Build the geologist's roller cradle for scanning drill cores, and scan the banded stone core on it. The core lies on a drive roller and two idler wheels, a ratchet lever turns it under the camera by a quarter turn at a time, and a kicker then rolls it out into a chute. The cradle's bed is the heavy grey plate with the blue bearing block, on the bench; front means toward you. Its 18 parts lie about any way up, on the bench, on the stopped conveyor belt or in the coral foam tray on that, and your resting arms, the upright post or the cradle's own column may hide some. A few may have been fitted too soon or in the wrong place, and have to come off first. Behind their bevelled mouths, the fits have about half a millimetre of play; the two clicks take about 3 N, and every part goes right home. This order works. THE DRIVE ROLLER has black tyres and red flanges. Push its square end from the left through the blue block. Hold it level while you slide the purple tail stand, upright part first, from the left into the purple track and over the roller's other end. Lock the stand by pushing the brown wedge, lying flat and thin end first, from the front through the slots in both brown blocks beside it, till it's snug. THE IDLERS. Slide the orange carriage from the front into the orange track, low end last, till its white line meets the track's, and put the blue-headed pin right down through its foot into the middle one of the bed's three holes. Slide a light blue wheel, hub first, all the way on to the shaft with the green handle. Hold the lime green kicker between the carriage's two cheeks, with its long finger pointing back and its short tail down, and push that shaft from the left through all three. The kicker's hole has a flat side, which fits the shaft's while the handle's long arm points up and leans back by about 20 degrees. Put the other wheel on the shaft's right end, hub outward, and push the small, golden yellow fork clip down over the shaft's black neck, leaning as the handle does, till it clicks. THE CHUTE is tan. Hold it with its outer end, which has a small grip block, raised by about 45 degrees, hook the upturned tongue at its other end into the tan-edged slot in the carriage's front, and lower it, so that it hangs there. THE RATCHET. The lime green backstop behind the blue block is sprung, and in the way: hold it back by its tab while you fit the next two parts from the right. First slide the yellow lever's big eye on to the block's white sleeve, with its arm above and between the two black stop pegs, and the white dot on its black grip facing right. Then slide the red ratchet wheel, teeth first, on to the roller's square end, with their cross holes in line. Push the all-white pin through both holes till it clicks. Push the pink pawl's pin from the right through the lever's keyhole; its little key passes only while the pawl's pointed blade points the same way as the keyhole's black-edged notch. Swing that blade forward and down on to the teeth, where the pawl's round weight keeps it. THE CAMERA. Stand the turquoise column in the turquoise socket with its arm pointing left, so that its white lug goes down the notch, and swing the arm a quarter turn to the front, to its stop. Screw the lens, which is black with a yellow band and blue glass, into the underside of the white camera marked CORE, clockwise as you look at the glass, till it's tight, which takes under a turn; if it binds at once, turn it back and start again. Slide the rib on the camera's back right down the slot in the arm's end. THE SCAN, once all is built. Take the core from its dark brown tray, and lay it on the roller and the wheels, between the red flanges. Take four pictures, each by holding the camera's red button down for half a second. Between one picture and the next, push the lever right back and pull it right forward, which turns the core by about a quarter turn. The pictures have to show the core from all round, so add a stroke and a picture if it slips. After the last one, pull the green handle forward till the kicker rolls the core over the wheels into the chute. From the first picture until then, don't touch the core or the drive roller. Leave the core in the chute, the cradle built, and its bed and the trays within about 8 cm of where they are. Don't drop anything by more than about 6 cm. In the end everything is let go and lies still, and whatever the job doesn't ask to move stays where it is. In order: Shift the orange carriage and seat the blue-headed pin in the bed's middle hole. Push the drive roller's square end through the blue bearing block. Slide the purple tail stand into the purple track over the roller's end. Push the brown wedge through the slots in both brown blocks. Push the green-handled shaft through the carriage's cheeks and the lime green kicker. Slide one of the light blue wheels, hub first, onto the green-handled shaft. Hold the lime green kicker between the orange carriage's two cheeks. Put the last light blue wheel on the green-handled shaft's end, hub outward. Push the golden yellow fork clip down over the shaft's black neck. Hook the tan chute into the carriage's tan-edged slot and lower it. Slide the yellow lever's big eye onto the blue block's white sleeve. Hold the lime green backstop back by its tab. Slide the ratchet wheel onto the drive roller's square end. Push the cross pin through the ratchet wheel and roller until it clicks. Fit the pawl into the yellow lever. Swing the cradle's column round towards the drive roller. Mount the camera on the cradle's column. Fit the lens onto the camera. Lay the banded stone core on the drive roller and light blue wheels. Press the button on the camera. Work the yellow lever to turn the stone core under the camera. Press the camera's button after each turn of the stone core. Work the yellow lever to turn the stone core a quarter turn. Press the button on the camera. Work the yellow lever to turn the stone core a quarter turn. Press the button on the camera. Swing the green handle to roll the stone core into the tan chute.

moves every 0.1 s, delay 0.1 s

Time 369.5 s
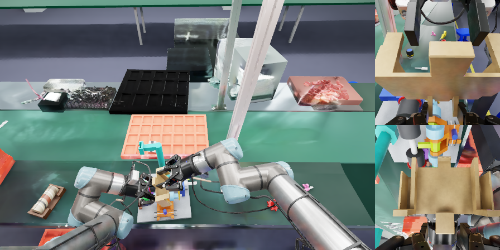C547 R472674343417555492510501400050 L475702344580559508510500401044

R496504499
R496504499
R496504499
R496504499
R496504499
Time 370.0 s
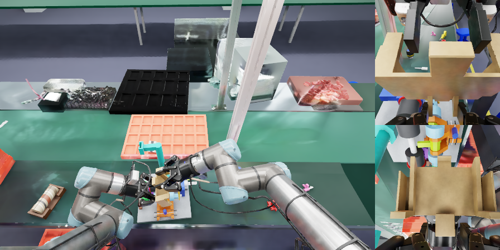C547 R471675343417555492510501400050 L475702344580559508510500401044

R497503499
R497503499
R497503499
R497503499
R498503499
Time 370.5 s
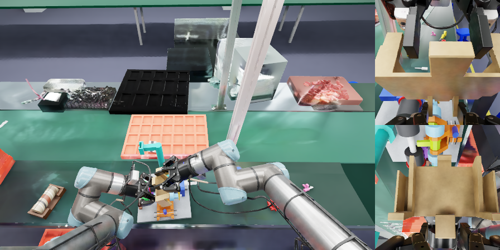C547 R470676343417555492510501400050 L475702344580559508510500401044

R498503499
R497503499
R497503499
R498502499
R499502499
